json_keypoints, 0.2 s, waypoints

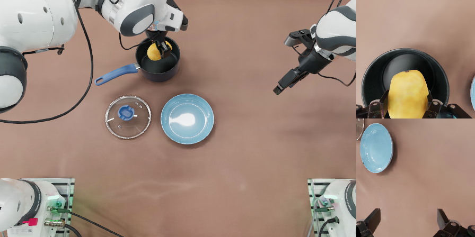R 342 -299 183, -29 41 -87, 50 -71 -50, 86. L 530 110 123, 1 -2 -100, -85 -53 0, 55. Camera -47 34 1049, 32 1 -95, 0 -100 -1
{"right": {"points": [376.6, -348.6, 286.8, 315.8, -261.9, 209.6, 368.5, -336.6, 156.5]}, "left": {"points": [528.8, 112.2, 243.2, 497.8, 90.4, 123.3, 561.8, 130.1, 123.2]}}

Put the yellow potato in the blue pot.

{"right": {"points": [376.5, -348.8, 286.9, 315.8, -261.9, 209.7, 368.5, -336.6, 156.5]}, "left": {"points": [538.9, 115.9, 250.0, 522.7, 107.3, 130.1, 553.4, 124.9, 129.9]}}
